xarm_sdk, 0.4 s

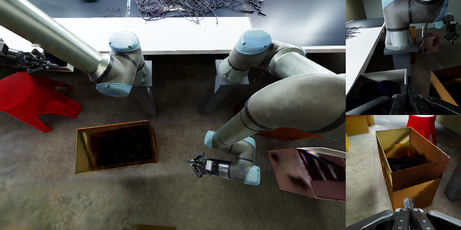R -462 -8 502, 19 76 -62, 97 -24 0, 0. L 4 638 701, -4 -91 -42, -99 8 -9, 4. Camera -445 103 1296, 30 -4 -95, -4 -100 3
right.set_servo_cartesian([-461.8, -7.6, 502.0, 179.7, -52.0, 76.1])
right.set_gripper_position(0)
left.set_servo_cartesian([3.7, 638.3, 701.0, -167.2, -64.6, -106.3])
left.set_gripper_position(39)

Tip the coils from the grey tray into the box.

right.set_servo_cartesian([-461.8, -7.7, 501.8, 179.7, -52.0, 76.0])
left.set_servo_cartesian([-125.1, 655.5, 656.3, -169.0, -59.2, -98.3])
left.set_gripper_position(1)
